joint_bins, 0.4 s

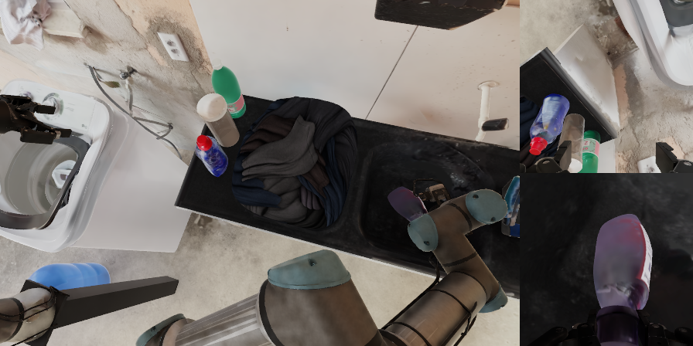R joints 41 -31 65 -125 -90 100, 615 -812 6, 0 1 -100, 51 -86 0, 45. L joints 69 -96 112 -136 -95 10, 550 210 409, 43 -26 -87, 53 85 1, 88. Camera 389 -446 960, 26 20 -94, 28 -95 -13

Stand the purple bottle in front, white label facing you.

125 103 142 138 128 99 15 128 128 128 128 128 128 254
